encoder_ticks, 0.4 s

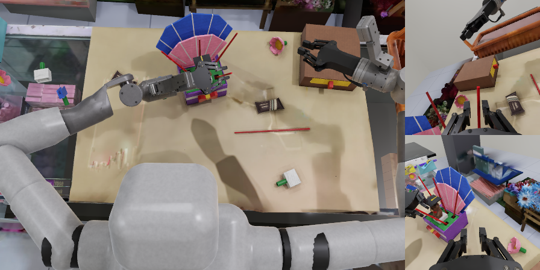R joints 28 74 -17 -89 67 24 57, 491 -289 257, 52 82 -23, 83 -56 -9, 19. L joints -81 46 96 -105 -56 -10 -8, 449 -89 194, 30 -95 -8, -88 -25 -40, 19. Camera 2 -45 1040, 31 1 -95, 2 -100 -1
2370,2895,1857,1041,2808,2319,2692,19,1130,2572,3141,851,1409,1935,1955,19

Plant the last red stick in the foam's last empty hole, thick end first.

2370,2895,1857,1041,2808,2319,2692,20,1127,2609,3140,831,1407,1928,1938,20
